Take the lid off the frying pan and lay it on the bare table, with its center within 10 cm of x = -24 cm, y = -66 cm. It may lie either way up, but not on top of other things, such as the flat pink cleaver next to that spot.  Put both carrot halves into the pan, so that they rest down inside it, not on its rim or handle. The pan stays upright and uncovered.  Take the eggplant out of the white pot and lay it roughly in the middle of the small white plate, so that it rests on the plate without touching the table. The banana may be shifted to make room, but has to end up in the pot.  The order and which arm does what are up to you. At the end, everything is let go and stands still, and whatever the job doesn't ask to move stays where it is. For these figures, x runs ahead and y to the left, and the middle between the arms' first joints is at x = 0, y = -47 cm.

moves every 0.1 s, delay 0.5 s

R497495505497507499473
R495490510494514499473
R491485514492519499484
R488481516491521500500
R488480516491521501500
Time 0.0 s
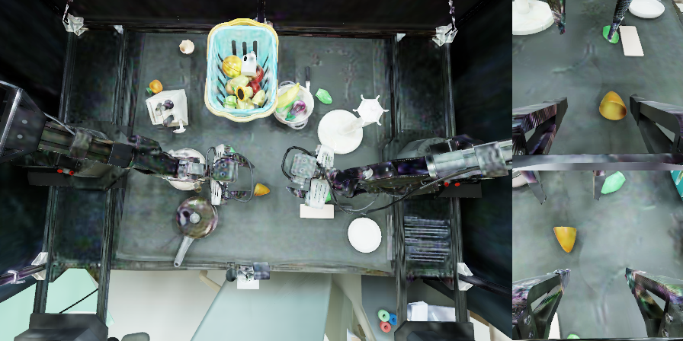C584 R529662261439578516475501403061 L495658261589545493505506600062

R488480516491521501500
R489480516491522501500
R490481516491522501500
R491482516491522501500
R491484517490521501500
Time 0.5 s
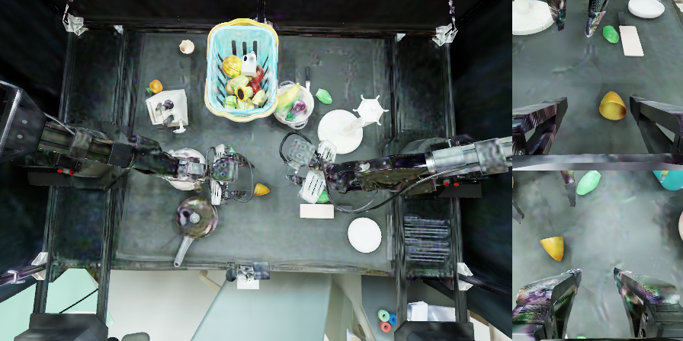C584 R527659266448582523451493413035 L495658261589545493505506600062

R492486518491521501500
R493487518491522501500
R495488517491521500500
R495488517491521500500
R496489518491521500500
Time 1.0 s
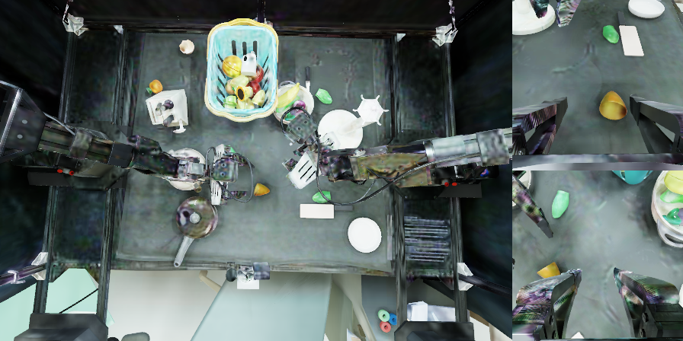C584 R524654271457586527428485432035 L495658261589545493505506600062

R496490519491521500500
R497491519491521501500
R498492519492521501500
R499493520492521501500
R500494520492521500500
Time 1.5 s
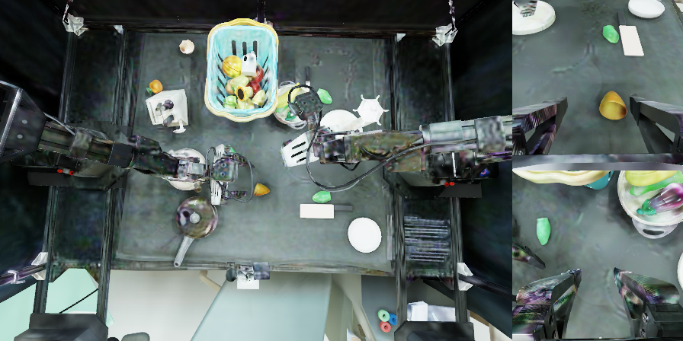C584 R523651279469591527409480465035 L495658261589545493505506600062

R501495521491521500500
R501495520491521500500
R502496521492521500500
R503496521492521500500
R503496521492520500500
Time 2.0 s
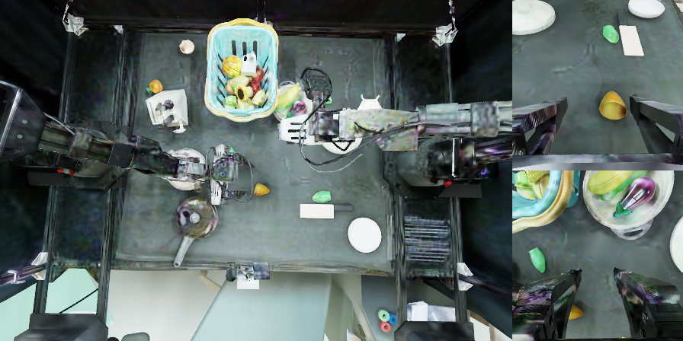C584 R523650288480595524402480499035 L495658261589545493505506600062

R503496522492521501500
R503497522492521501500
R502497522491521501500
R502497522491521500500
R502496523492521500500
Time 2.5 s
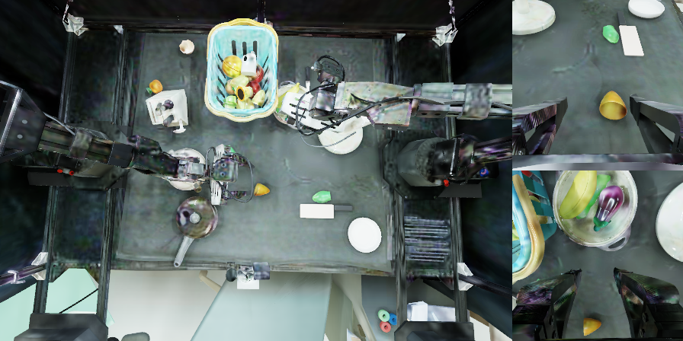C584 R525650296489598517406484529035 L495658261589545493505506600062

R503498520492520500500
R502498518493519501500
R500497514495514501500
R498499508498507501500
R497501504
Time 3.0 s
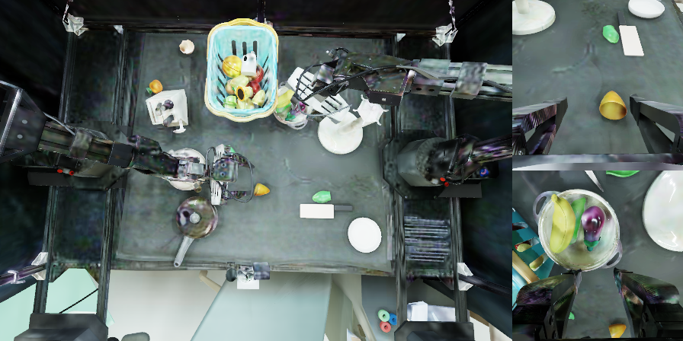C584 R527651306495600506420492560035 L495658261589545493505506600062

R497502503
R499503502
R501505501
R502506502
R501504502
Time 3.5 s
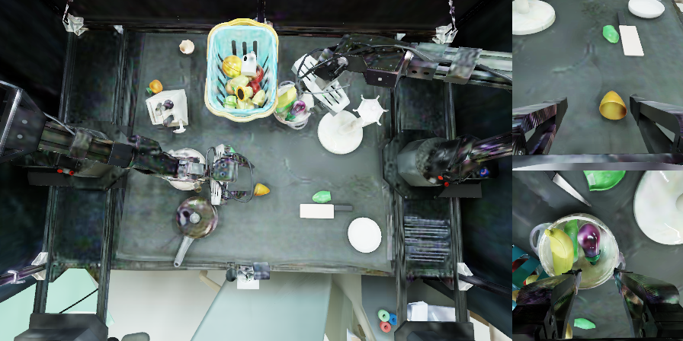C584 R529653312497600499434499575035 L495658261589545493505506600062

hold
hold
R500498502
R500498501
R500498501
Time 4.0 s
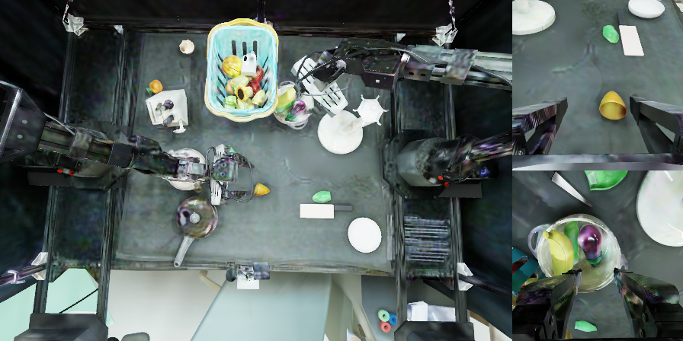C584 R529655312496600499435498576035 L495658261589545493505506600062

R499498501
R499498501
hold
hold
R499505500
R500511500
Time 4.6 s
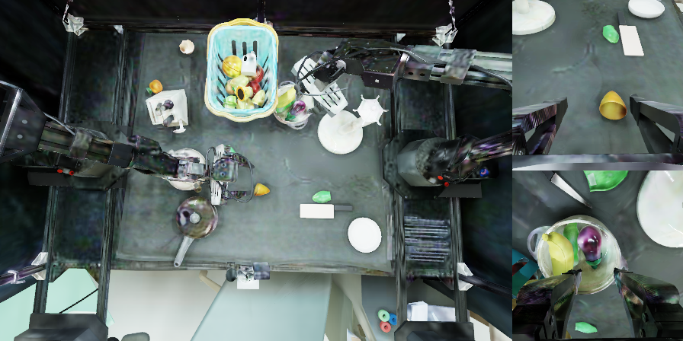C584 R529656313496600499435498576035 L495658261589545493505506600062

R499516499
R498519499
R498520499
R498520498
R499521498
R498520497
R498519497
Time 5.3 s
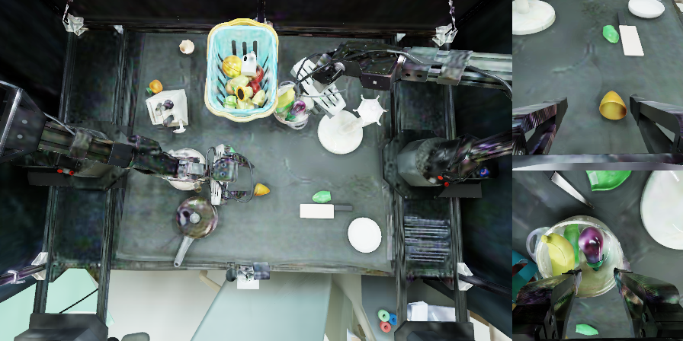C584 R529658313495600499435497576035 L495658261589545493505506600062

R498517497
R499515498
R500510497
R500510497
R499510497
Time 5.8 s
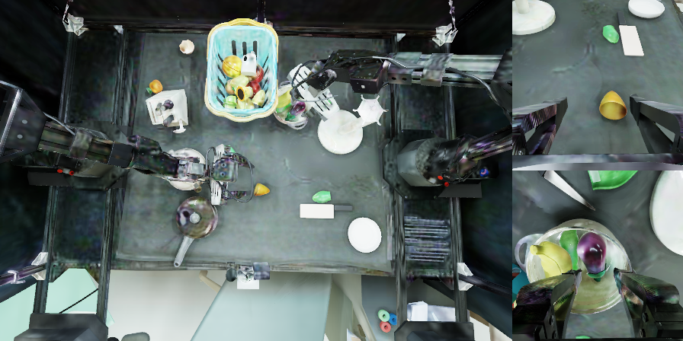C584 R528667314495600499435497576035 L495658261589545493505506600062

R499511497
R498512497
R499511497
R500509497
R500508496
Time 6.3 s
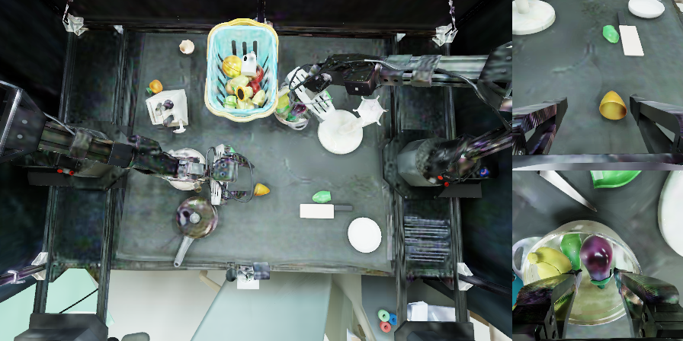C584 R527670314494600500436497576034 L495658261589545493505506600062

R500508496
R500508496
R500507496
R501507496
R500507496
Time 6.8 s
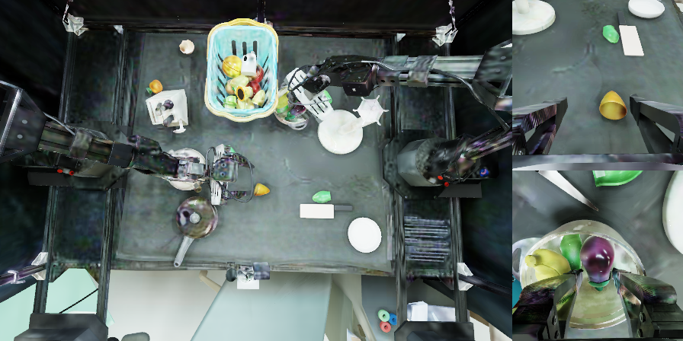C584 R526671314494600500436496577032 L495658261589545493505506600062

R501507496
R500507497
R500507496
R501507496
R500507496
R500507496
R501507496
R500507496
R500507496499499499495
R501507496499499499495
R501506497
R501506497
R501506496
R501506497
R501505497
R501505497
R501505497
R501505497
R501505497
R501505497
R502505498
R502505498
R501505497
R501505497
R502505497
R501505497
R501505497
R502505497499500498471
R501505497499500499471
R502504497499500499473
R501504497499500499474
R502505497499500498474
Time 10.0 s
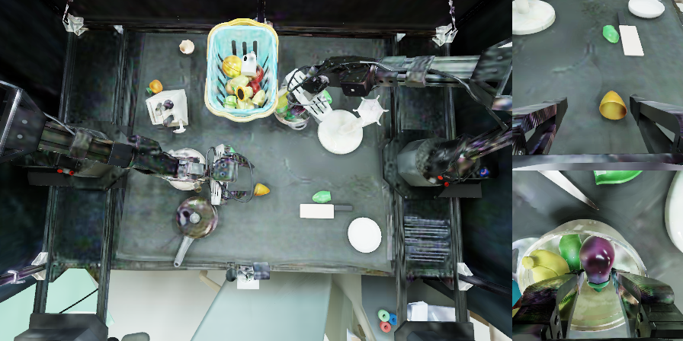C584 R526672314494600499436496576029 L495658261589545493505506600062

R502496497
R501487497
R501477497
R497467500
R495460501
R494459501502500503490
R494462501502500503490
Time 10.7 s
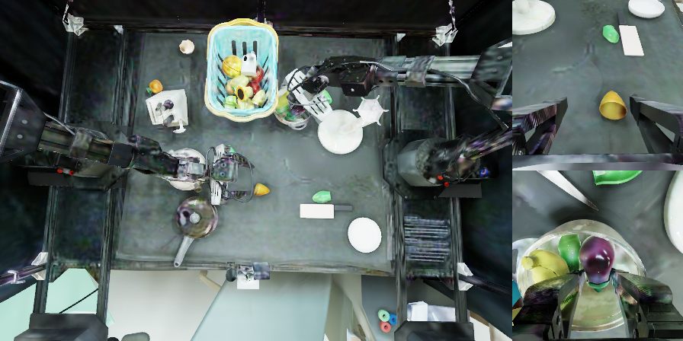C584 R527672314495600499435498576027 L495658261589545493505506600062

R494465502
R495476501
R495484500
R495490500
R494491501
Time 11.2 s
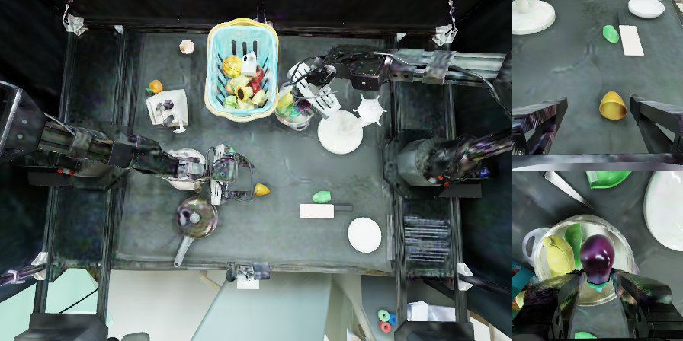C584 R528661313497600498435500576027 L495658261589545493505506600062

R494491501
R494491501
R496493500
R498496500
hold
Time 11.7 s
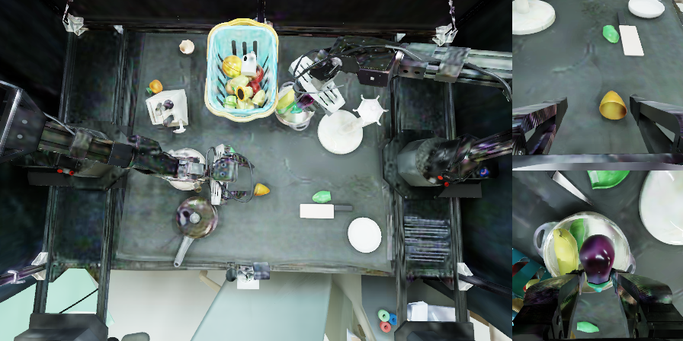C584 R528656313497600498435500576027 L495658261589545493505506600062

hold
hold
R498499489500495500490
R498497479500491499490
R497495467500486500490
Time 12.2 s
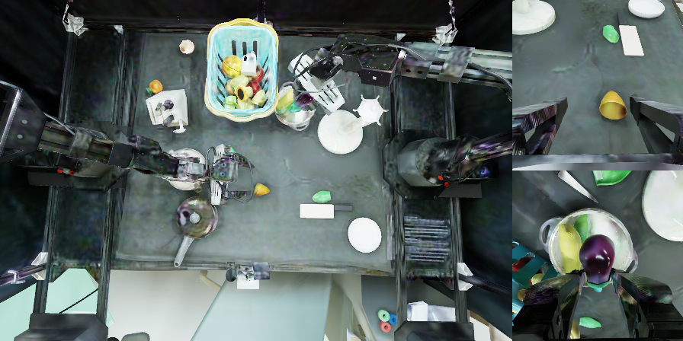C584 R527654313495600499435498576027 L495658261589545493505506600062

R499497461499484499490
R502499458499483499490
R505501458499482498490
R509501458499482498490
R511503458499482498490
R514503459499482499490
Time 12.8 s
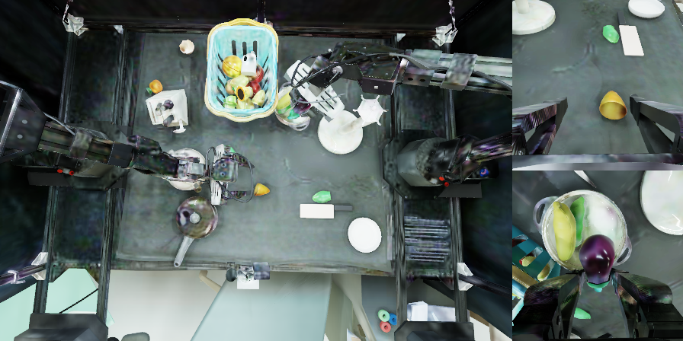C584 R524651304494600499426496567027 L495658261589545493505506600062

R515504460499482499490
R518505461500482498490
R520506462500482498490
R523507463500482498490
R524508465499482498490
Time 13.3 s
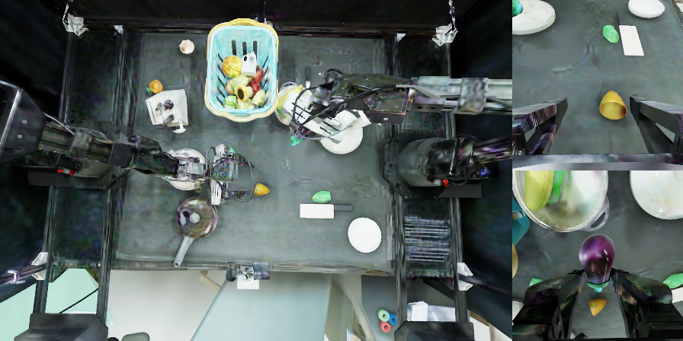C584 R526649285495600497411497545027 L495658261589545493505506600062

R526509466499482498490
R528510468500483498490
R530511469500483498490
R532511470500483498490
R533511471500483498490
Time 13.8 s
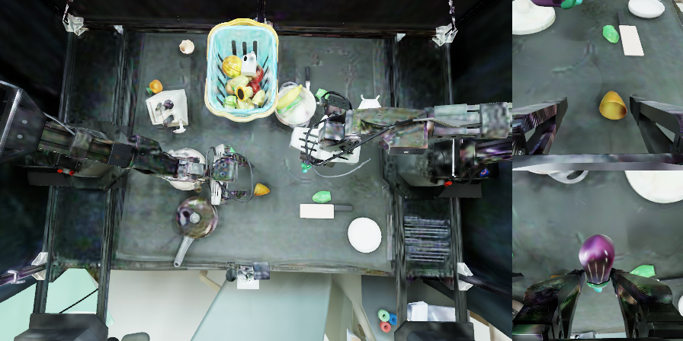C584 R533649269495600496402496521027 L495658261589545493505506600062

R533512471500484498490
R533512472500484498490
R533513472500484497490
R533513472500483497490
R533513473501483497490
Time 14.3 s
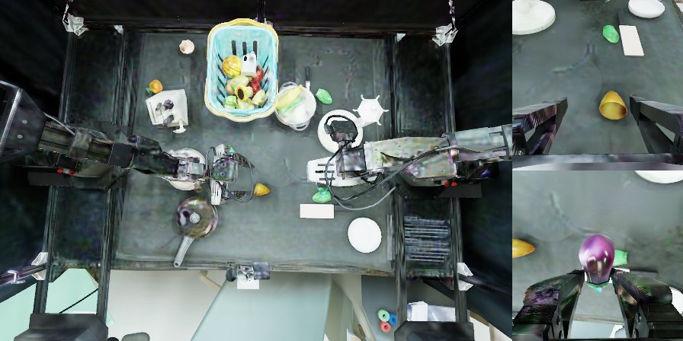C584 R545651253496600495400496493027 L495658261589545493505506600062

R532512473501483498490
R533513474501484497490
R533512474501484497490
R533513475501484497490
R533513475501484498490
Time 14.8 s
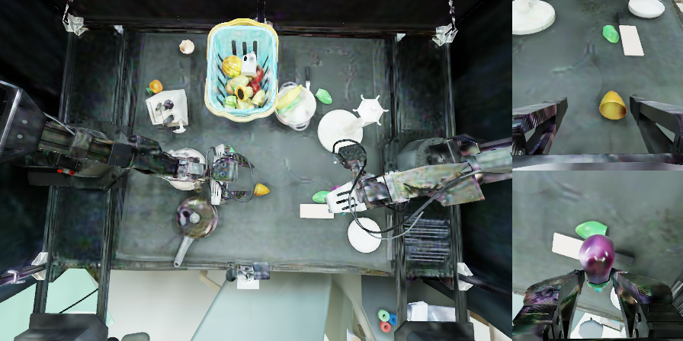C584 R558653239497600494405496468027 L495658261589545493505506600062

R533513475501484498490
R533515476501483498490
R531517478502483497490
R522517487502489497490
R515522495502494497490
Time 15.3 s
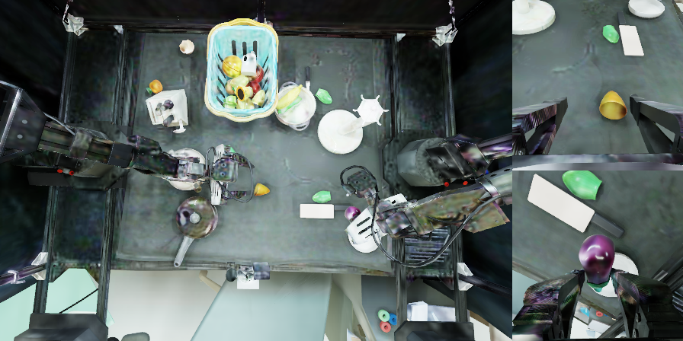C584 R570655228499600494415496448027 L495658261589545493505506600062

R510526500502498497490
R509527501503498498490
R509524502503498498490
R508521504503499497490
R506520506502500497490
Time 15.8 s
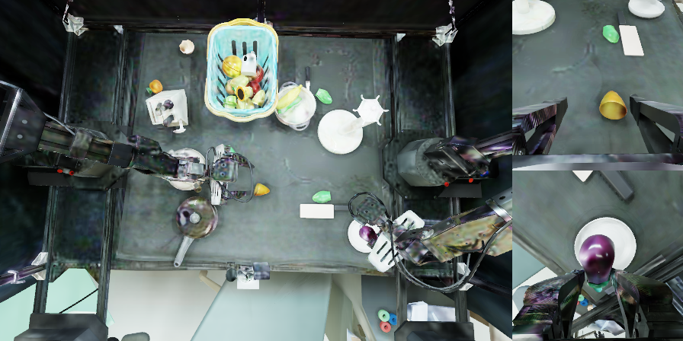C584 R581659216500600493429495430027 L495658261589545493505506600062

R506519507502500497490
R505518507502500498490
R505517507503501498490
R505517508503500497490
R506516508503500497490
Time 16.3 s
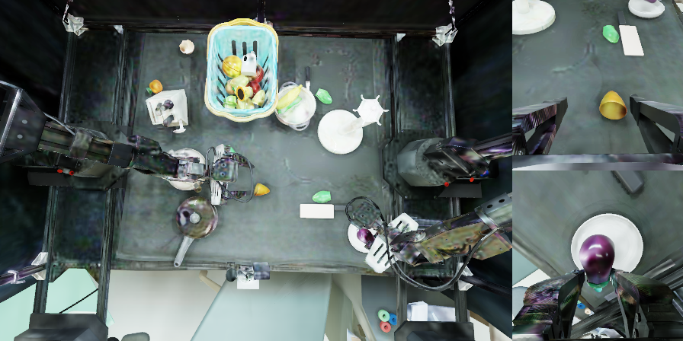C584 R582665214500600493430495429027 L495658261589545493505506600062

R506513508503500497490
R506511508502500498490
R506509507502500498490
R506509507502500498490
R506508508503500497490
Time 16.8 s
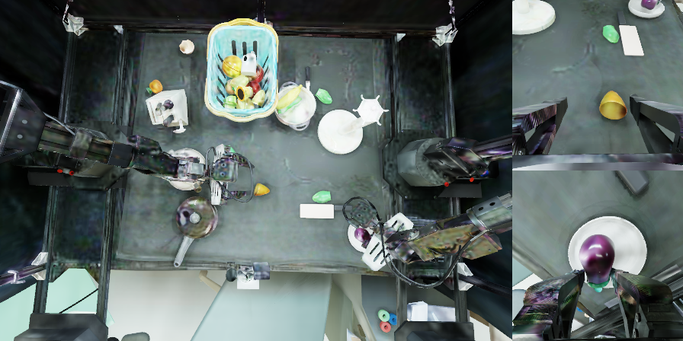C584 R582669214500600493430495429027 L495658261589545493505506600062

R506508508503500497490
R504506506
R503504504
R502502502
hold
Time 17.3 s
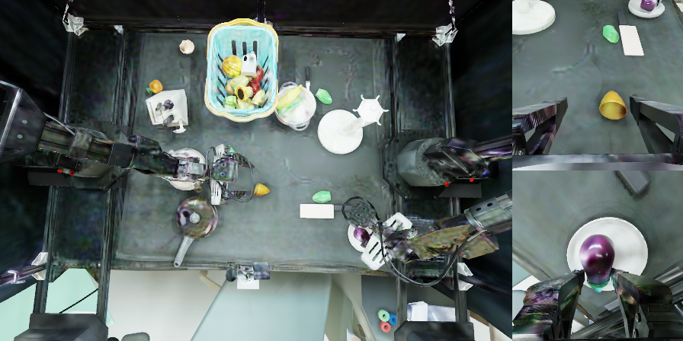C584 R582670215500600493430495429027 L495658261589545493505506600062

hold
hold
R500500500500500500514 L500493500500501501487
R500501500500500500512 L500485500499501501487
R500490500500500500510 L496477496499503503493
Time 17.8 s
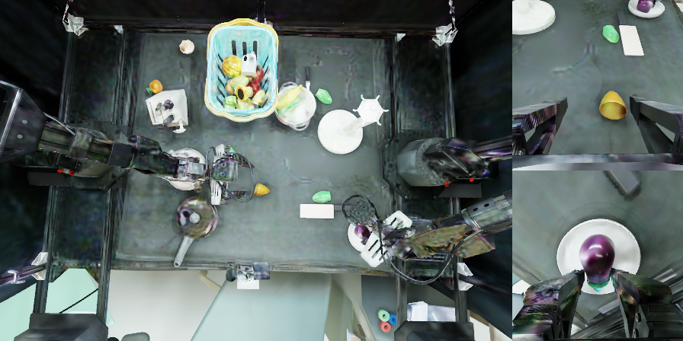C584 R584671216502600495430498429027 L495658261589545493505506600062

R499480500 L492473493499504505500
R500468500 L485479488500507507500
R497461497 L482485483501508508500
R499458496498499502500 L479490480503509509500
R502458496498497502500 L476493476503510510500
R507459496499496502500 L474494476503511510500
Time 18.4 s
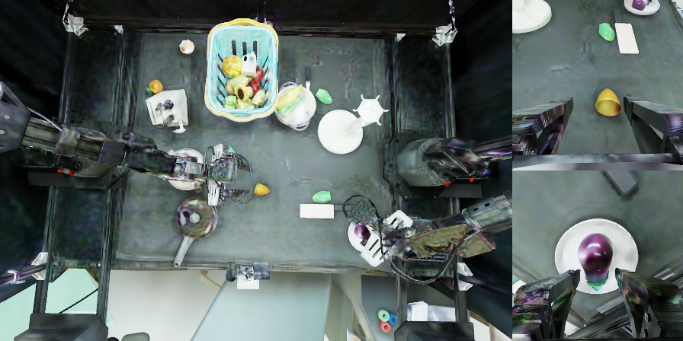C584 R585670217504600496430500428038 L492654260586550489508507599050

R511460495499494502500 L474495477504511510500
R512463495499494501500 L473495478505511510500
R511466495498495501500 L473494477505512511500
R505477495499497501500 L473493476505512511500
R500487495 L474492475506512510500
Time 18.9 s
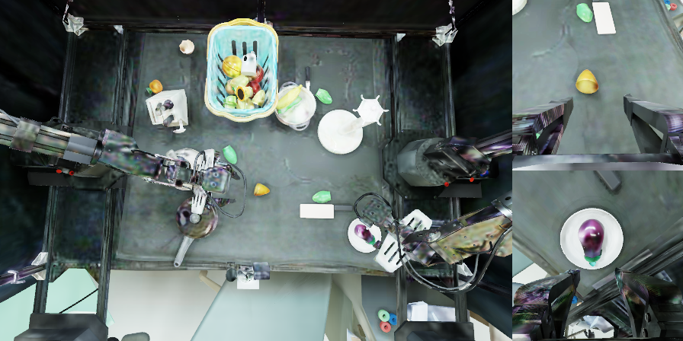C584 R587656218503600496432500427038 L484650254576562482518507598050

R497493495 L485492482504508506500
R496494495 L488493484504508505500
R496495495 L489493486504507505500
R496495495 L488493485504508505500
R498496496 L491493486503506503500
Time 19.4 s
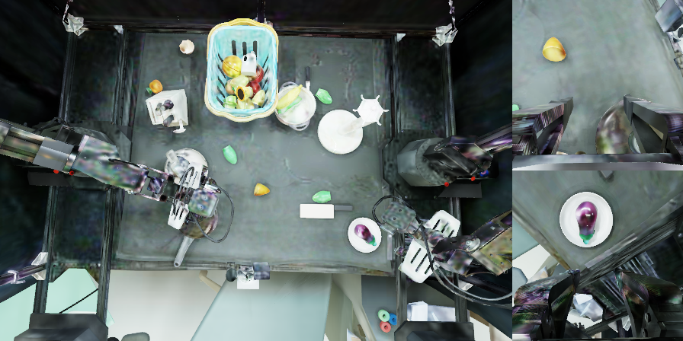C584 R592645218504600497437500422038 L472649245560576476533504594050

R499498498 L494494489503505502500
L495494490503504502500
L496494490503504502500
L496494491502504502500
L497495491502504502500
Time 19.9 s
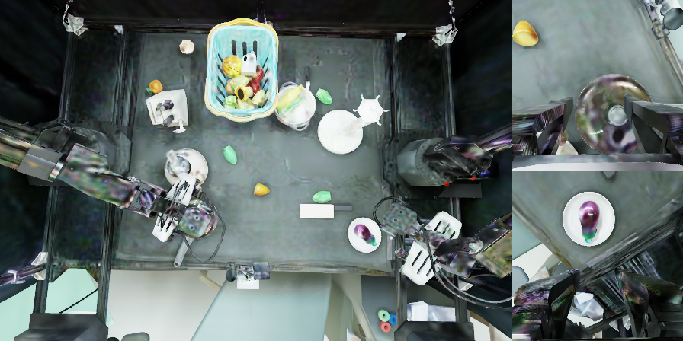C584 R592643217503600496437499422038 L464649239548584475543502590050

L497495491502504502500
L496496491502504502500
L499497493502503501500
L502497495
L504497496
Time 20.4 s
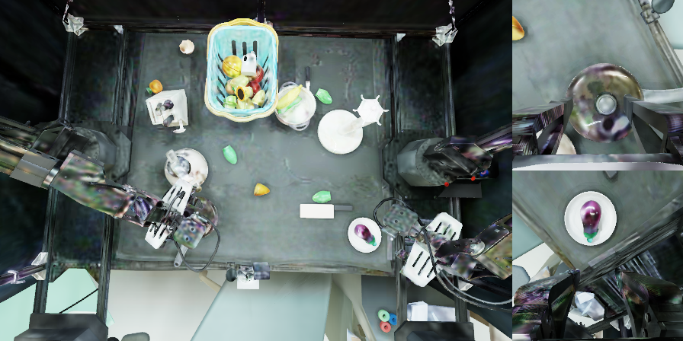C584 R592643217503600496437498422038 L461648236542587477548500588050

L503498496
L504498496
L503499497
L502499498
hold
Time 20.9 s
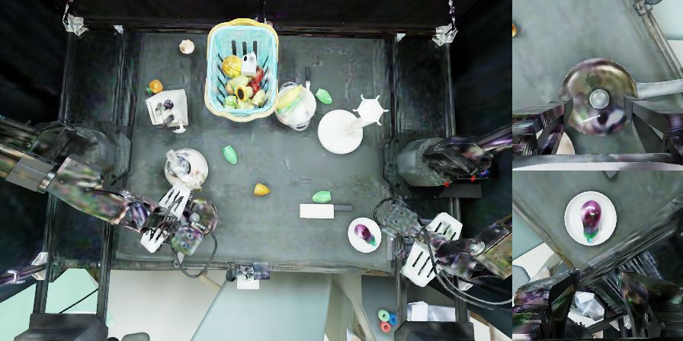C584 R592643217503600496437498422038 L459648235539589478551499586050

hold
hold
hold
hold
L497509501
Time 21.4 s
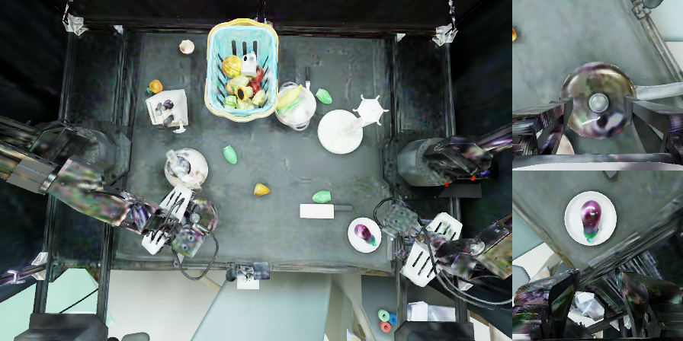C584 R592643217503600496437498422038 L460647234540589477551499586050

L494517502
L492523502
L492525502
L494523502
L495518503
L495516503
L496514503
L496514503
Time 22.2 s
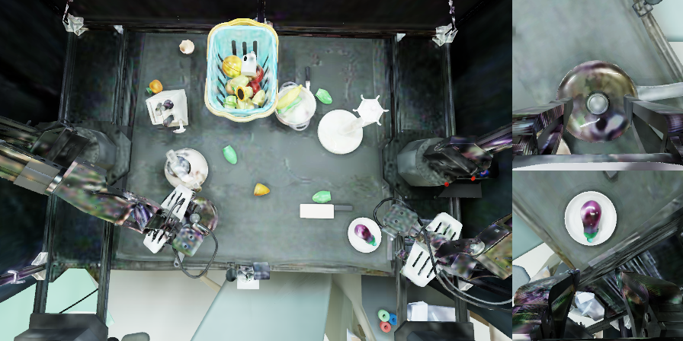C584 R592643217503600496437498422038 L459651234541588477551499586050

L496513502
L496513503
L496511503
L496508503
L496506503
